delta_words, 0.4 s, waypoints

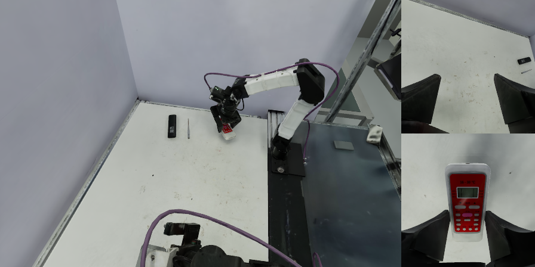R 120 757 749, -14 93 33, 92 0 39, 54. L -80 533 154, -85 35 40, 22 -46 86, 90. Camera 826, 1 73 68, 100 -1 0

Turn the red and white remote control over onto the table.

R left 82 up 9 near 54 tipaway 4 ccw 41 tipleft 10 close 19 L left 9 down 41 away 96 tipaway 26 cw 12 tipright 8
